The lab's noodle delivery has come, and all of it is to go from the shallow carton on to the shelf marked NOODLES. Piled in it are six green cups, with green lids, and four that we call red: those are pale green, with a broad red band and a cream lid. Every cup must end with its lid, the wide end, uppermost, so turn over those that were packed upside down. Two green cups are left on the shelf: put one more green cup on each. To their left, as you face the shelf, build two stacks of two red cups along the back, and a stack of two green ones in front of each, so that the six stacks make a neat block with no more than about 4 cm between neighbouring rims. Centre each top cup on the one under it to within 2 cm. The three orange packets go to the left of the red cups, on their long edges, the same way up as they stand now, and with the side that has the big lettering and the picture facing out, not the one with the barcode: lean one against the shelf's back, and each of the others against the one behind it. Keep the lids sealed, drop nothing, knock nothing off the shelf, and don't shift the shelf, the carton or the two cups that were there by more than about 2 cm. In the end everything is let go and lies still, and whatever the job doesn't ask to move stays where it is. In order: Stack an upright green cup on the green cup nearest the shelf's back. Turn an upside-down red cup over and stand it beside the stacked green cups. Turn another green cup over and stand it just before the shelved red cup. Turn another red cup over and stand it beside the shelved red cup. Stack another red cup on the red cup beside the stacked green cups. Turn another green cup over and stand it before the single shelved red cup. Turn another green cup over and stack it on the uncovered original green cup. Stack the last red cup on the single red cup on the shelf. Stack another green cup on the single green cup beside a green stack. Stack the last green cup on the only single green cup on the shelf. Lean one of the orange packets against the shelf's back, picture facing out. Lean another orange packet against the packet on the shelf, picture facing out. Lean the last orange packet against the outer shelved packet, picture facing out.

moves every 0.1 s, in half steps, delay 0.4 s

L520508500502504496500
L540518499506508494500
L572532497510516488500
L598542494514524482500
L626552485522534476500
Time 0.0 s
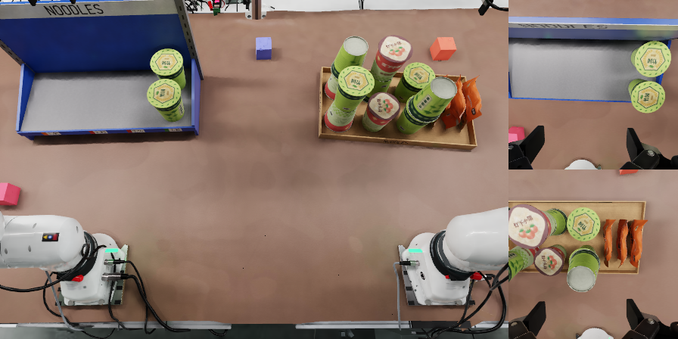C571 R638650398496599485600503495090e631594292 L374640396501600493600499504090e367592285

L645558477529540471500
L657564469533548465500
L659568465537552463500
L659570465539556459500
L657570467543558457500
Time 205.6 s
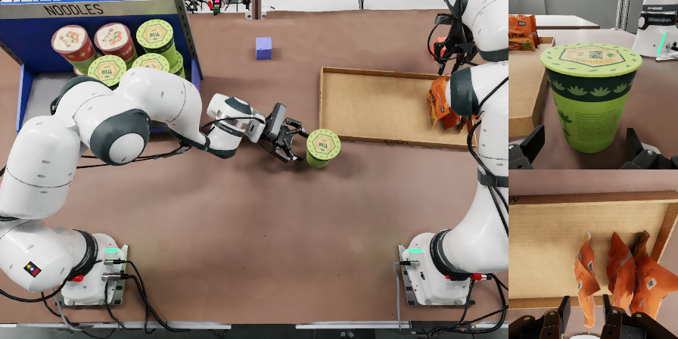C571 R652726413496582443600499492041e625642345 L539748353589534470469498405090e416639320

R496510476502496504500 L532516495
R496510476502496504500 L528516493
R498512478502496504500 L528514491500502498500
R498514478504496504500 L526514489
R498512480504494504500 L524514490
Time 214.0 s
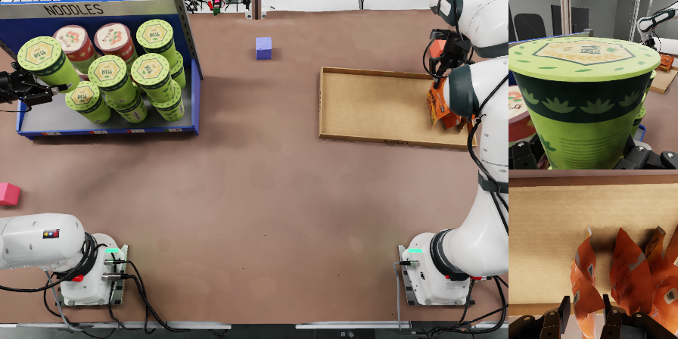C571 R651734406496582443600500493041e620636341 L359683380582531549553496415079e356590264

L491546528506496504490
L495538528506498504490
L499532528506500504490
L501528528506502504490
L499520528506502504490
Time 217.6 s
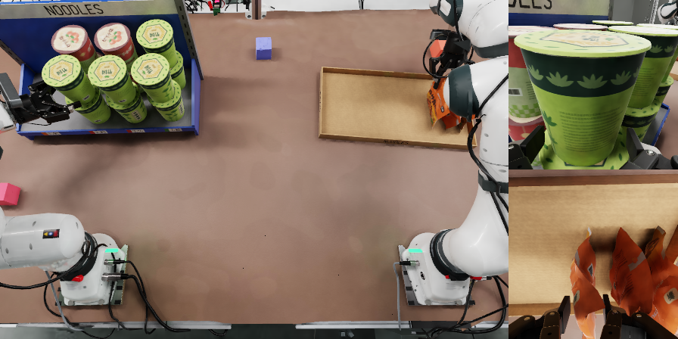C571 R651734406496582443600500493041e620636341 L354706382576530558561497421090e353593284

L486472486506492498500
L498484494
L502492498
L500494500
L500496500
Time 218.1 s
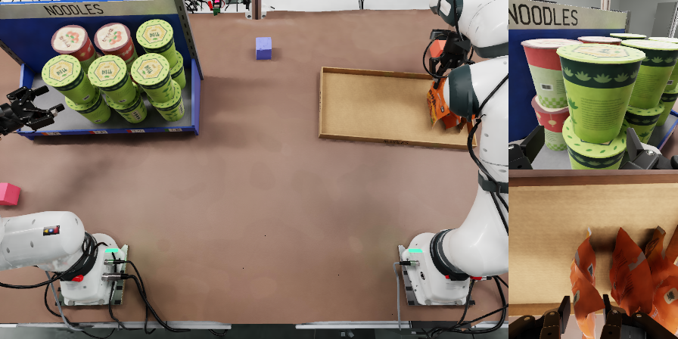C571 R651734406496582443600500493041e620636341 L344702377569526568571497429090e352591276

L500496500
L500496500
hold
hold
hold
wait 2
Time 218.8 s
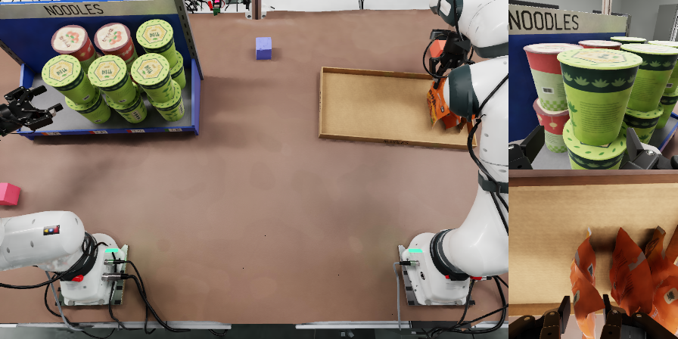C571 R651734406496582443600500493041e620636341 L343700376568524569572498430090e352591273

hold
R498500500502500500460 L500484496494504496500
R498500500502500500460 L500466490488506494500
R498500500502500500460 L502442484480510490500
R500500502502500500476 L502422478472514487500
R500500502502500500486 L501398472462518485500
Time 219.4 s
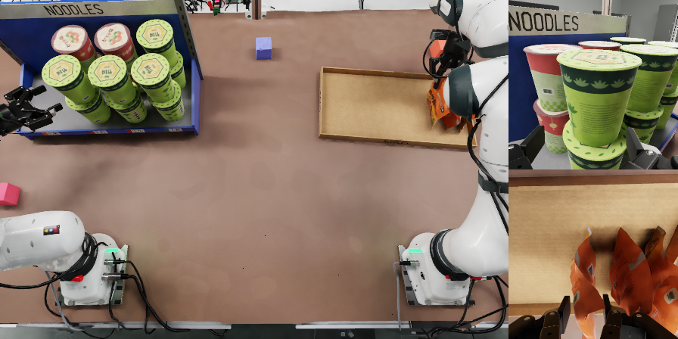C571 R651734406496582443600500493040e620636341 L344699376568524569572498430090e352591272

R500500502502502500486 L499382468454520485500
R500486502502502500486 L507366462442522483500
R500470502 L515358460434524483500
R500448500 L527360459424522486500
R498428498 L535366461418522492500
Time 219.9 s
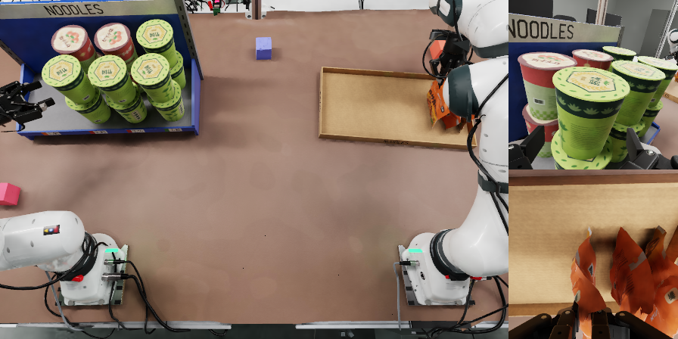C571 R651734406497582443600499493015e620636341 L345689373574527562567484427090e354590263

R490408492 L547380465412520498500
R484394488 L555390469410518504500
R469400475496510500490 L564412477412514512461
R455412465494518498490 L570426483414510516461
R423428446494532498490 L584446492416506522461
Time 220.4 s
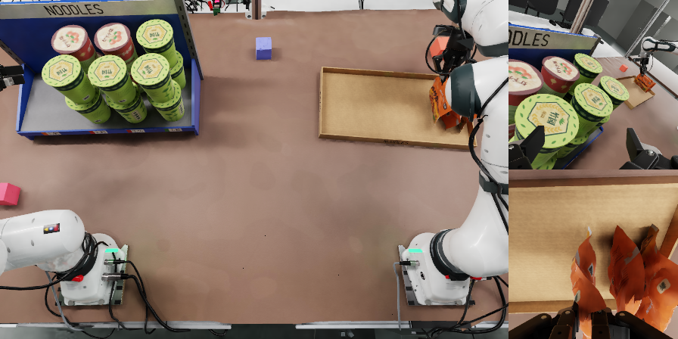C571 R652730407496583444600499493015e620634340 L349663367583536542555452431090e359591250

R395438430494544498490 L592458496415504526477
R364444417496560500490 L604478502417498534492
R344442411496570502490 L608492508417496540500
R330448416500580502490 L612508518419490546500
R324452420500586502490e521382356 L614518524421486550500
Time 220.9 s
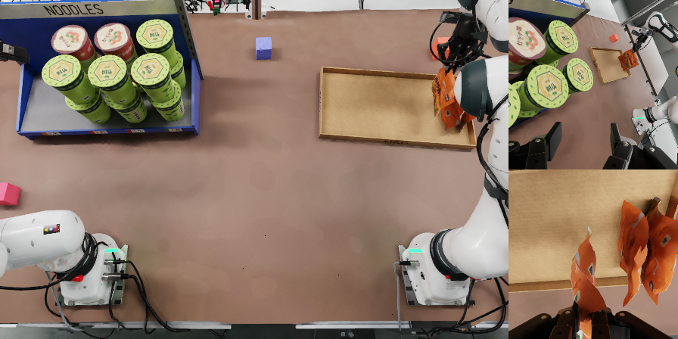C571 R644714403491583445599500483015e619624334 L367642363584553511553424462054e362591250

R319460430500590504490e539390349 L615528532425480556500
R315462436500594506490 L615534538431476561500
R313466444500594506490 L615542546439470565500
R311466450498594506490 L617546554447464567500
R309466456498592506490 L617552560459460567500
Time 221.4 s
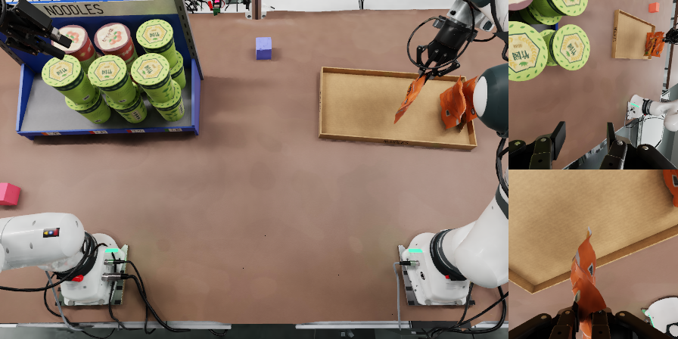C571 R618708393471583452584498446015e614609319 L389638363572569491569428497050e365590254

R311466462500592506490 L615556564467456565500
R313466470500588506490 L613564568475452563500
R316464478500584506490 L613568570481450560500
R320464490500576506490 L610576574489448556500
R320466502502570506490 L610582576495446552500
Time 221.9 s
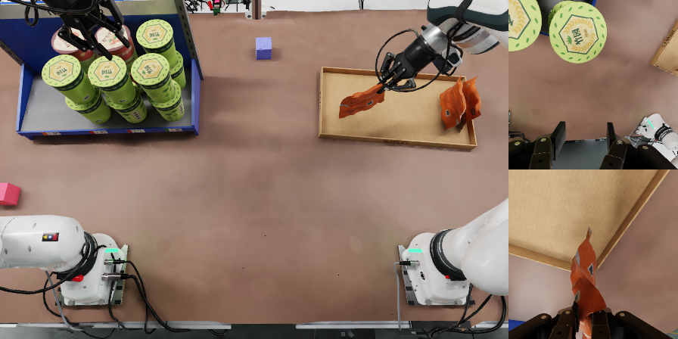C571 R584707386450584478538499408015e622595295 L415644366547585475586462534050e369589266

R318470514502554506490 L608588578501444546500
R314474522500540504490 L608590578505444540500
R309482534500524502490 L608592578507446534500
R303488552500514502490 L606592576509448530500
R299494564500506502490 L598588574510452524500
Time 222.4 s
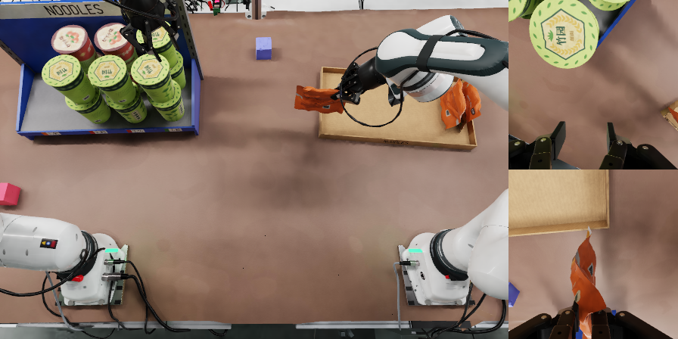C571 R546705380445583510482500402015e625592283 L441656375520596481575498566050e375592282

R299498568 L593584572512456520500
R313500568 L577580566510462516500
R327500562 L563576559508468512500
R351498553e407558554 L541574551506472510500
R371494547e425554548 L525574545506476510500
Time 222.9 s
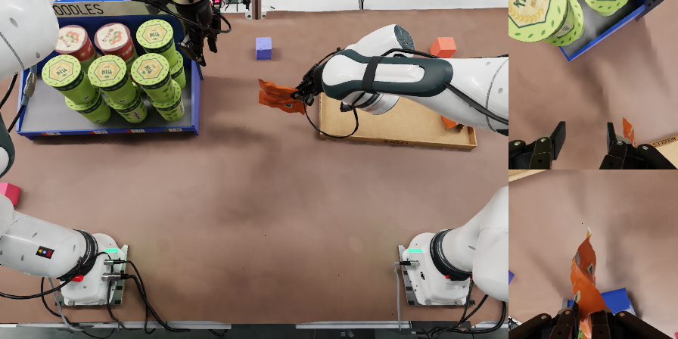C571 R516703380446583517469499405015e611595286 L462670384507599493550503586050e383598295

R391492542 L509572538504484510500
R409490542 L501570530502488510500
R433492535 L494556524500492510500
R451492529 L490544522500494510500
R464494521 L488536520500494510500
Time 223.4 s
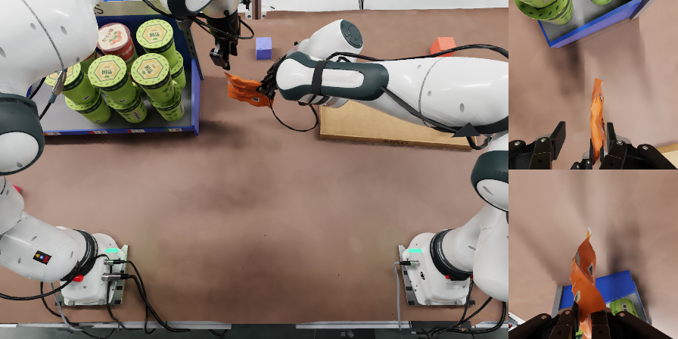C571 R491704386446582518468500405015e594602292 L474680389505600499536499593050e389603303

R472492517 L488530518502494508500
R474492517 L488530518502494508500
R474492515 L488530516500494510500
R474492517 L492528512500496508500
R478490516 L496522508
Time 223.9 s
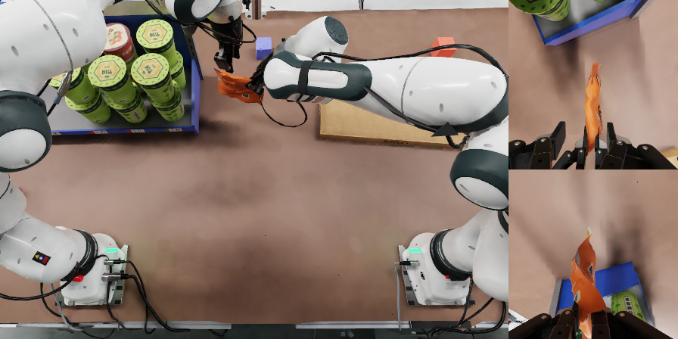C571 R485704389446582519468500405015e590606295 L475685391504600499534499594050e391604305

R482492512 L500510506
R490492506 L502498506
R496494500 L502490504
R500496496 L502490502
R504496496 L500494498
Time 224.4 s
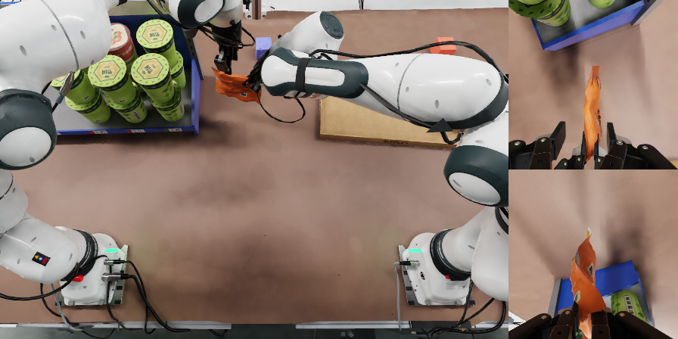C571 R482704391446582517469499405015e589607297 L474689392500600500532500595050e392606306

R504498496 L498498496
R504498496 L498502496
R504498496
R504498496
R504498496
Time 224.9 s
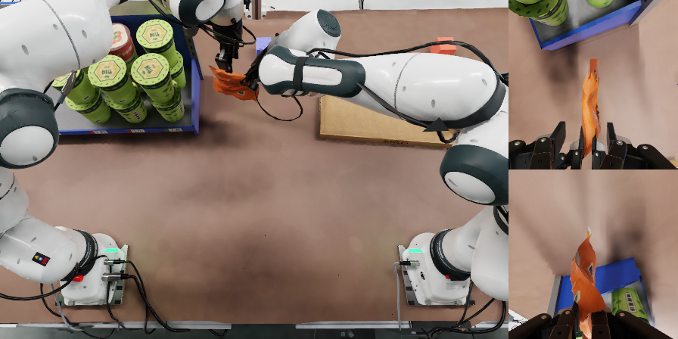C571 R481703391446582517469499405015e588608297 L474688393501600500531499595050e392606306

R504498496
R504498496
R504498496 L498518504
R504498496 L496536506
R504498496 L496554508
R504498496 L498560508
R504498496 L500552506
R504498496 L500544502
R504496496 L500534500
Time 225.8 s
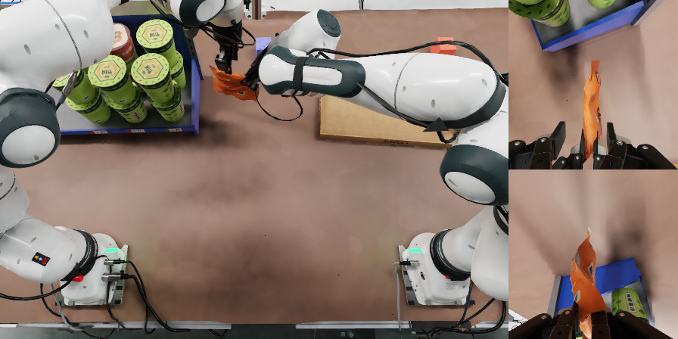C571 R481703391446582517469499405015e588608297 L474690393500600499531501595050e392607307

R502496498 L498528500
L498522500
L498522500
L498522500
L498522500
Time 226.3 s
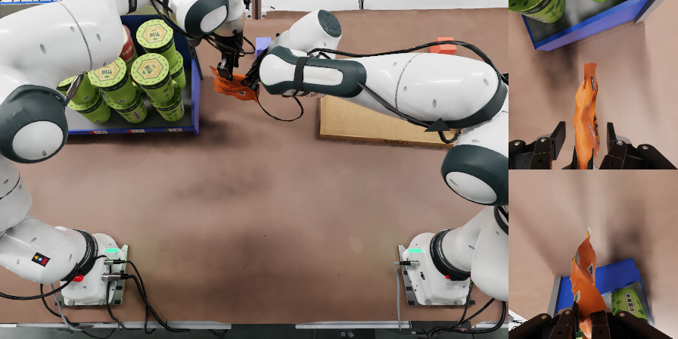C571 R481703391446582517469499405015e588608297 L474699394499600498531502595050e394609309

L498520500
L498516500
L498510500
L498506500
L498504500
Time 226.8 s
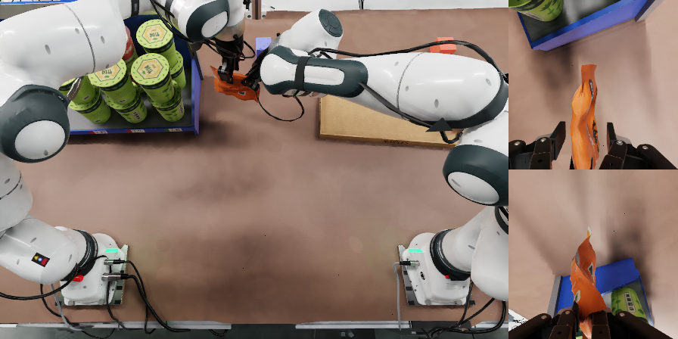C571 R482702391446582517469499405015e589607297 L474702394499600499531502595050e394609310

L498504500
L496502498
L494500496
L494496496
L494492496
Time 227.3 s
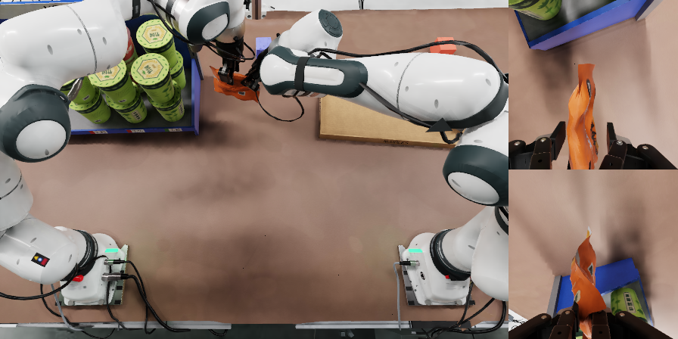C571 R481703391446582517469499405015e589607297 L474704394500600499531501595050e394609310

L494492498
L496494498
hold
hold
hold
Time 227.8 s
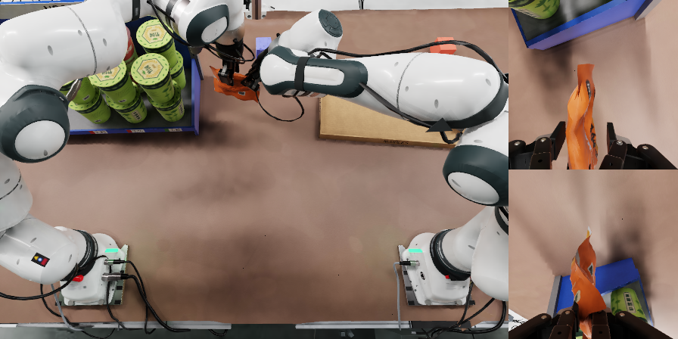C571 R481702391446582517469499405015e589607297 L474705394500600500532500595050e394609309

hold
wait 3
L502500502498500500460
L502500502498500500460
L502500502498500500460
L502500502498500500467
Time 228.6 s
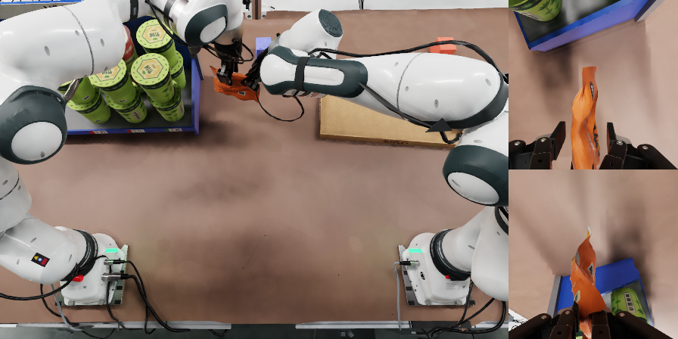C571 R482702391446582517469499405015e589607297 L473704394500600500532500595050e393608309

L504500502498500500482
R498502498 L504500502498500500485
R498502498 L504500502498500500485
L504500502498500500485
R498502498500500500536
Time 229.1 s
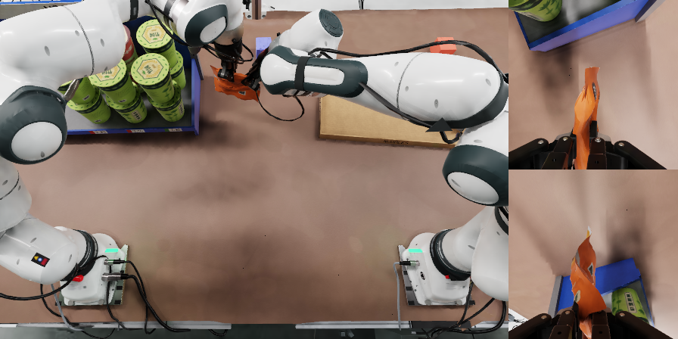C571 R482702391446582517469499405015e589607297 L473704394500600500532500595015e393608309

R498502498500500500536
R498502498500500500536
R498502500500500500525
R514484498500502500513 L488498504
R528466497 L472494505
R550448493500498500500 L456482509
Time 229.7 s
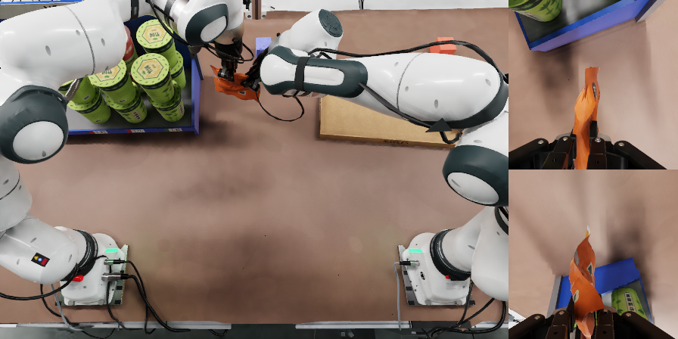C571 R481702391446582517469499405031e589607297 L473704394500600499531501595015e394609309

R570434487500496500500 L446472511
R598446484498484500500 L450448505
R620464484498474500500 L458426495
R652488493498456500500 L472396487
R672502502496446502500 L482374482
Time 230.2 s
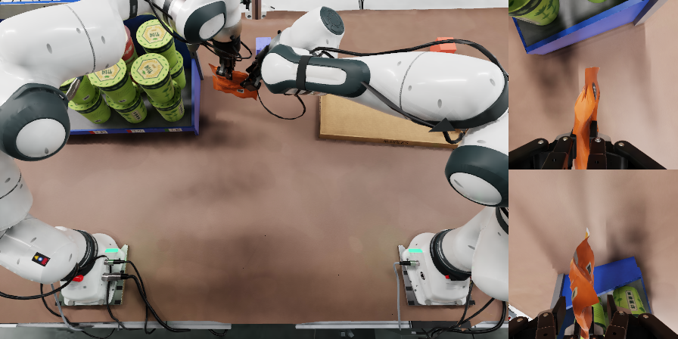C571 R483700392446582518469501405051e590606296 L471705397499600499531501595015e393609310

R684508508496434504500 L486354482
R684508512496426508500 L488342484
R678506512498420510500 L488340486
R668506513498416512500 L488340488
R662508521500412510490 L480352490
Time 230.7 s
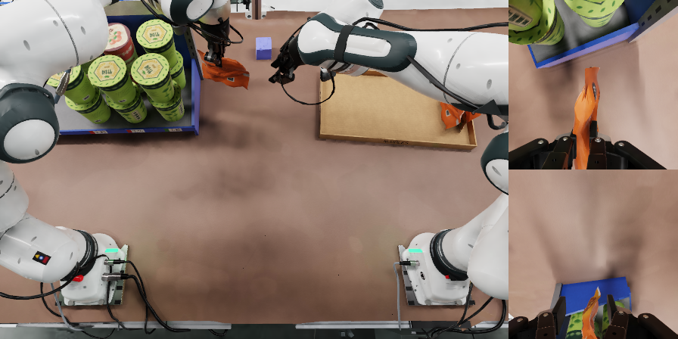C571 R506697394447584506491501400051e601601296 L464691399498600500531501595015e390606308

R661518533502410506490 L474362491
R659528541502408502490 L456378495
R659534547502406502500 L440388495
R661536549502408502500 L416402496
R663534551500408502500 L398410496498502494490
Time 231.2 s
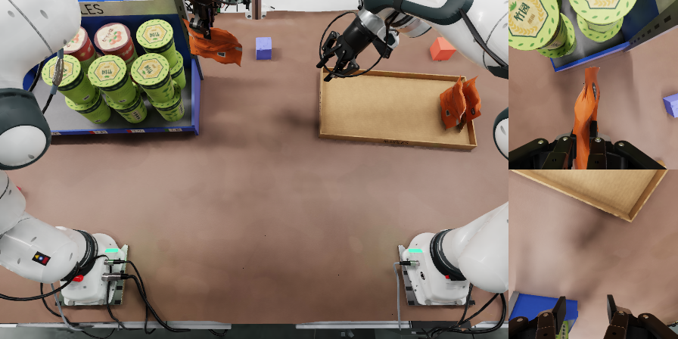C571 R540699394448582478536498407051e610600303 L461664398498600500531501595015e389604305

R665532551500414504500 L378422495498508494490
R667528549500418504500e524586593 L366432493498516494490
R667526549498424506500 L358446491500530494490
R667524545498430506500 L356460489500540492490
R665522545498448508500 L352476485500550492490
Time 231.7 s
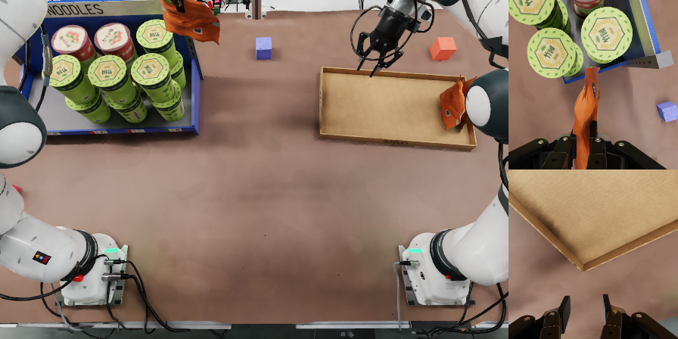C571 R578704399471583452584498446041e611612321 L445642400498600500532501595015e386602304

R665522543498464508500 L350488481500554492490
R665522541498480508500 L350496481500560494490
R671524540498488508500 L354502481502564492490
R669524540498492508500 L358506485504568492490
R665526539498492508500 L358508487506570492490
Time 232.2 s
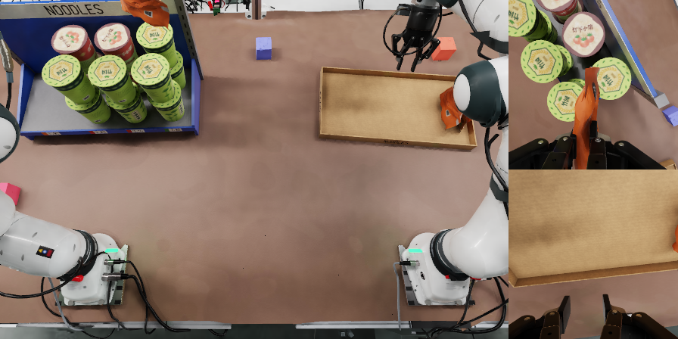C571 R609709406494583444599496484041e615623332 L420632403499600500549500587015e378598299

R645524537500492506500 L358508489508572492490
R627524535500492506500 L360510489508574492490
R600528524500492504500 L362512489510576492490
R580530516500492504500 L362516491510578492490
R550538503498492504500 L364522491510578494490
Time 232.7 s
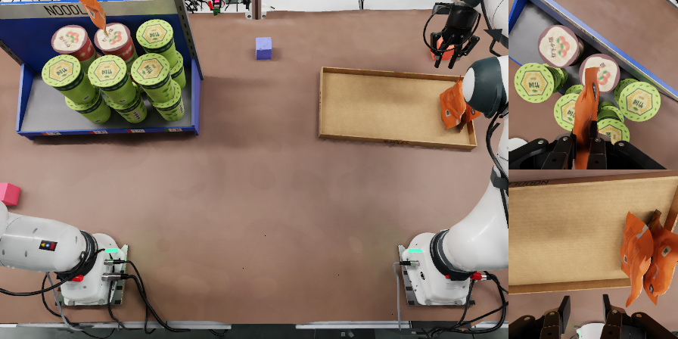C571 R642712412496582443599498489041e627631340 L389631403500600500581501559015e371595293

R530540491498492504500 L364528493510578494490
R514530490500492506500 L368538495512580496490
R508520494502492506500 L370546497512580496490
R504508496502492506500 L376560497514578496490
R502502496502492506500 L382570498514578498490
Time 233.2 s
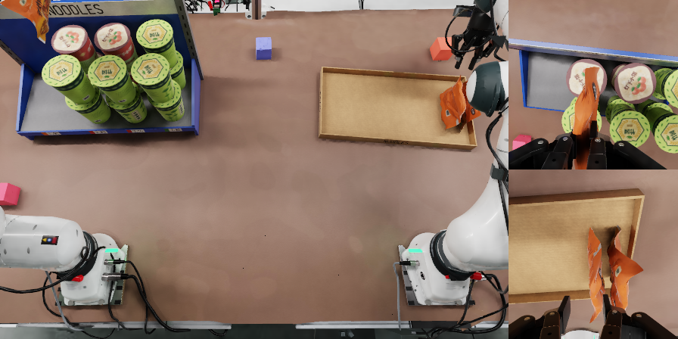C571 R663718414496582443599498489041e636642344 L356632404501600502600499507015e365593289

R500500496502494506500 L396586498514574498490
R500500496502494506500 L410596498512572500490
R500500496500496504500 L432610499512568500490
R498496496 L446620499512564502490
R498496496 L466636499512564502490
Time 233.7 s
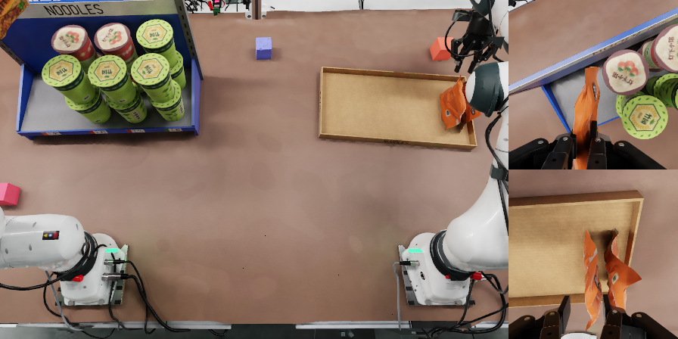C571 R664722414496582443599498490041e636643345 L328641405501600506590501456015e360593288

R496494498 L478646496512564504490
R498496498 L490654494512564504490
L498658490512562504490
L502654488512558504490
L502648488512552504490
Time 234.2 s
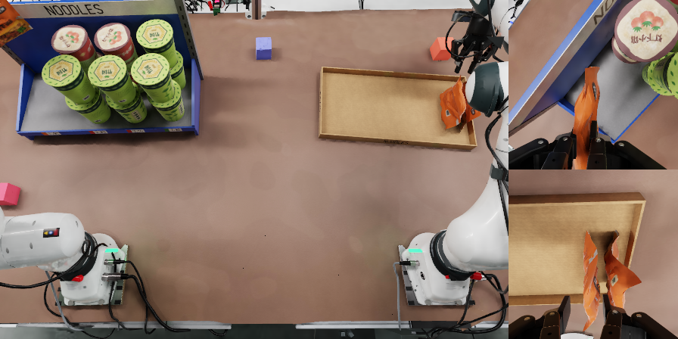C571 R665722414496582443600499493041e636642345 L314662406500600509561507421015e358593288

L500632488510544504490
L500616488510536504490
L500596492508530504490
L500582496508524502490
L502566500508518500490
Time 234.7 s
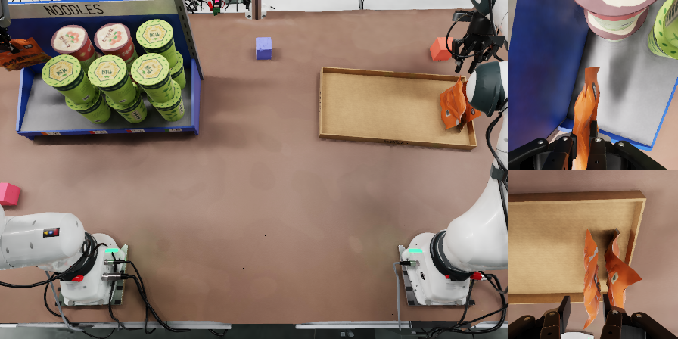C571 R664721413496582443600500492041e636642344 L312690407499599512525512404015e357594290

L502556506508514500490
L504546506508508498490
L504540508506504498490e486506510
L506534508506502498490e486506508
L504528508506500498490
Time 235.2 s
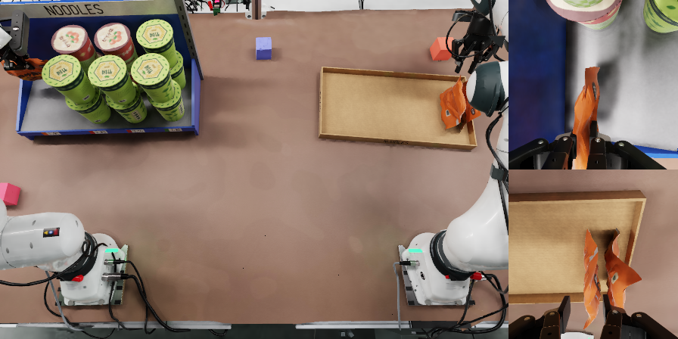C571 R664721413496582443600500492041e636642344 L311707407498599514507514401015e357596295

L498522506
L498518506
L498512504
L498506502
hold
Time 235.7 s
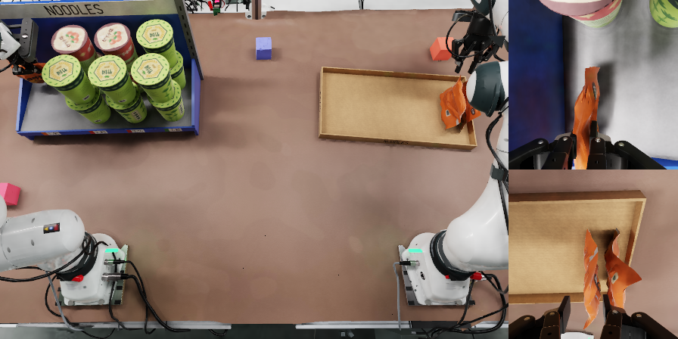C571 R664721413496582443600500492041e636642344 L312715410499599515503515401015e355598300

hold
hold
hold
L502500496
L504500494
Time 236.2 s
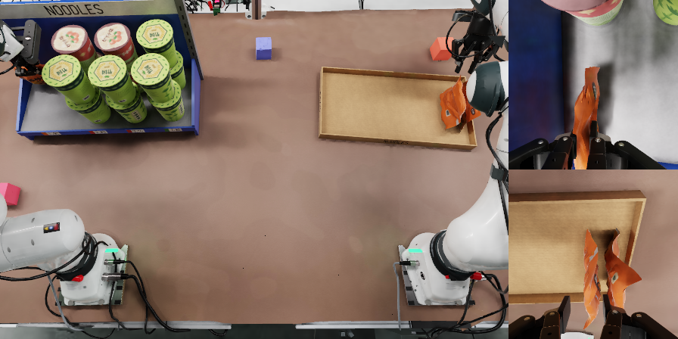C571 R664721413496582443600500492041e636642344 L311718411499599515503515401015e354599301

L506500492
L506500494
L506498494
L504496496
L504494496
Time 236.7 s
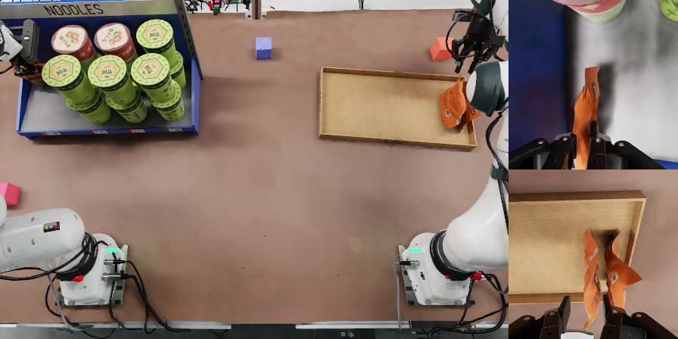C571 R664721413496582443600500492041e636642344 L310717411498599517503517401015e354599301

L502492496
L502494496
L502496498
hold
hold
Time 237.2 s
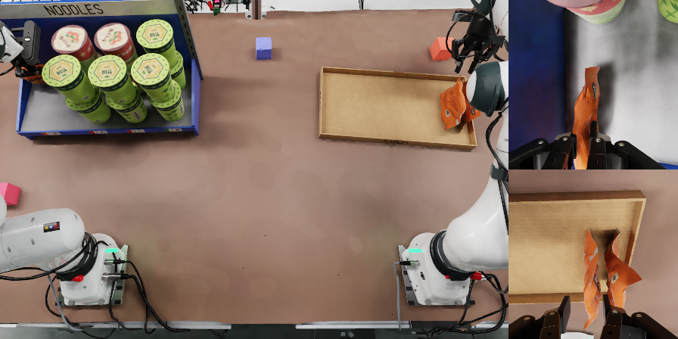C571 R664721413496582443600500492041e636642344 L311718411499599517503517401015e354599301

hold
hold
hold
hold
R500514488 L500502500500500500527
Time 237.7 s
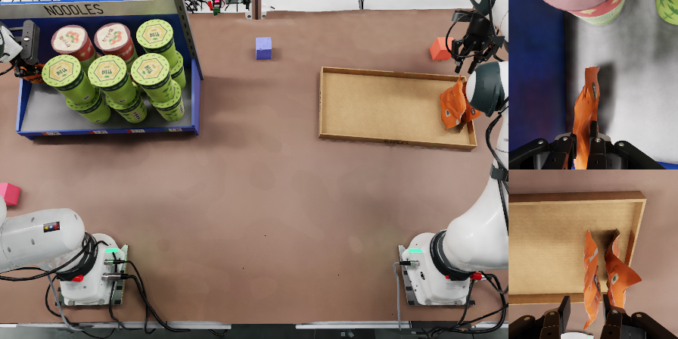C571 R664722414496582443600500493041e636642344 L311717410499598517503517402015e354599300

R500528478 L500502500500500500527
R499542468 L500502500500500500527
R497550458 L500502500500500500517
R493542454 L500502500500500500505
R489532452
R489518452 L500484500
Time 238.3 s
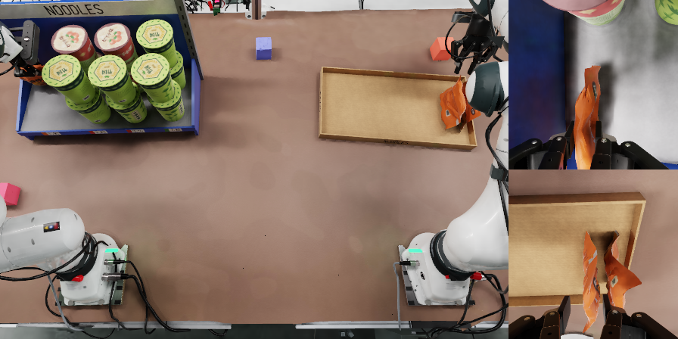C571 R665724413496582443600499492041e636642344 L311717410499598517503517402031e354599300

R491510454 L500468500
R493498462 L500446500502500500500
R493490468 L500428496506500500500
R495488472 L498430480510500500500
R495488474 L497442460516500500500
